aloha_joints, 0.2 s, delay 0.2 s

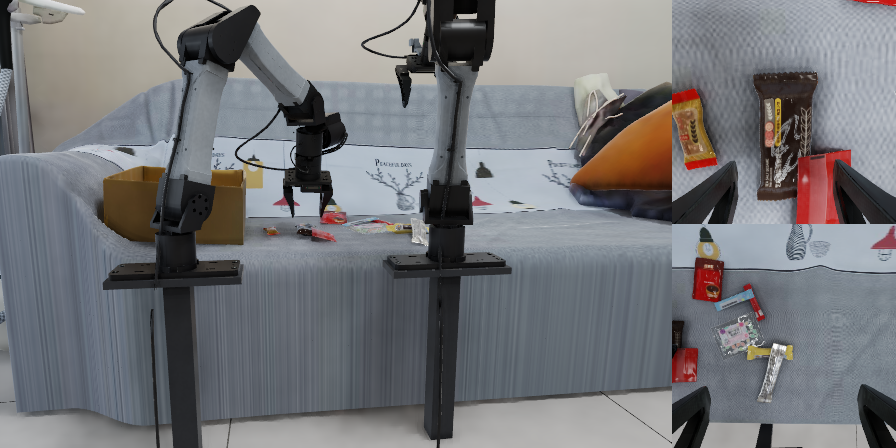R joints -12 77 99 -85 -5 -12, 272 -275 306, 46 -1 -89, 1 -100 2, 98. L joints -45 105 71 -44 -14 -42, 297 -7 57, 32 1 -95, -2 -100 -2, 62. Camera -790 80 226, 97 -14 -18, -14 -99 0
[-0.781, 1.825, 1.245, -0.764, -0.242, -0.726, 0.63, -0.217, 1.336, 1.719, -1.475, -0.088, -0.216, 1.00]

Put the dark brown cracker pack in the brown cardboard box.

[-0.762, 1.872, 1.193, -0.643, -0.234, -0.701, 0.63, -0.217, 1.336, 1.719, -1.475, -0.088, -0.216, 1.00]
